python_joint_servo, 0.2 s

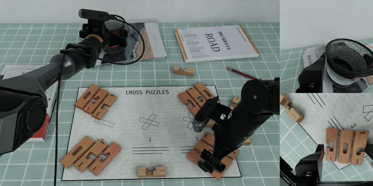R joints 22 100 -54 17 44 -43, 274 -149 25, -2 19 -98, 78 -62 -13, 100. L joints -14 140 -111 -1 -8 3, 665 119 95, 91 -25 -32, -26 -96 1, 91. Camera 30 35 560, 62 -1 -78, -1 -100 0
right.servo_j([0.386, 1.738, -0.940, 0.298, 0.770, -0.751])
right.gripper.move(0.100)
left.servo_j([-0.248, 2.449, -1.943, -0.018, -0.131, 0.049])
left.gripper.move(0.091)

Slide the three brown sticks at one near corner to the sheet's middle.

right.servo_j([0.433, 1.706, -0.905, 0.224, 0.718, -0.650])
left.servo_j([-0.240, 2.471, -1.942, 0.011, -0.166, 0.031])
left.gripper.move(0.087)
